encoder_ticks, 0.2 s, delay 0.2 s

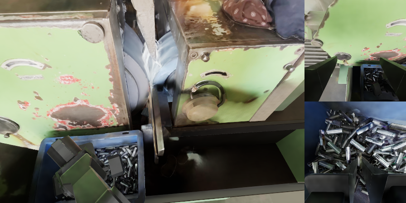R joints 45 129 78 -20 2 28, 331 80 66, 26 22 -94, 31 -94 -14, 7. L joints 0 69 73 -43 1 0, 354 250 411, 78 -1 -63, -1 -100 1, 86. Camera 179 -101 640, 60 -5 -80, -8 -100 0
2563,3511,2937,1822,2067,2371,7,2052,2836,2882,1561,2060,2052,86

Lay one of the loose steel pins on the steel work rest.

2565,3492,2943,1796,2068,2372,0,2052,2836,2882,1561,2060,2052,86
